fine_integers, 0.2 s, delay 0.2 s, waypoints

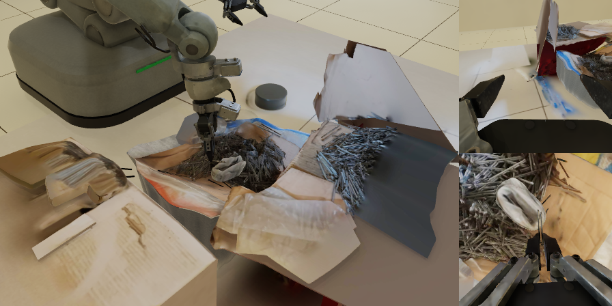R 543 -249 242, 22 -11 -97, 53 -82 21, 7. L 301 211 381, 95 -15 -27, -17 -99 -3, 101. Camera 1093 -807 906, -51 58 -64, 75 67 1
54346,-24946,24182,28349,8554,2685,670,30051,21121,38141,24267,-2258,18514,10140

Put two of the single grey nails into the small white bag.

55978,-23007,24438,27533,15707,2303,222,30051,21121,38141,24267,-2258,18514,10140
